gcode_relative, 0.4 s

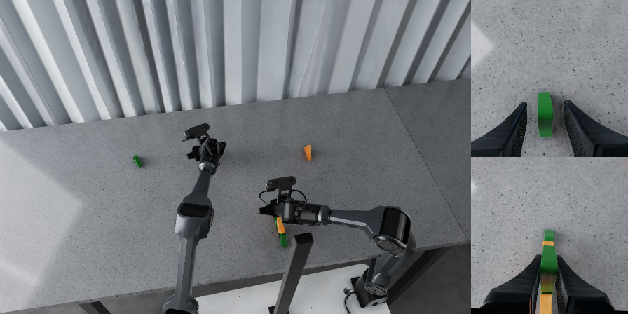R 284 -63 80, 57 -1 -82, -2 -100 0, 14. L 593 138 34, 60 13 -79, 21 -98 0, 39. Camera -319 202 1206, 59 -12 -80, -21 -98 0

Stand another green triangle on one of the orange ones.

T1 G91 G1 X0.0 Y0.1 Z0.0 A0.0 B0.0 C0.0 S9.8
T2 G91 G1 X0.0 Y-0.1 Z-0.5 A0.0 B0.0 C0.0 S40.5
